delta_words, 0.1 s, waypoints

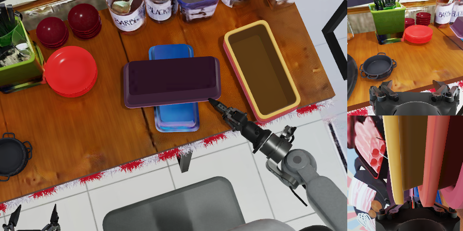R 105 1174 357, -78 -1 63, -1 100 0, 6. L -344 1119 59, -1 58 82, 100 0 2, 89. Camera 1248, 0 97 26, 100 0 0

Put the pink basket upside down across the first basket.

R right 3 down 12 away 4 tipright 1 close 6
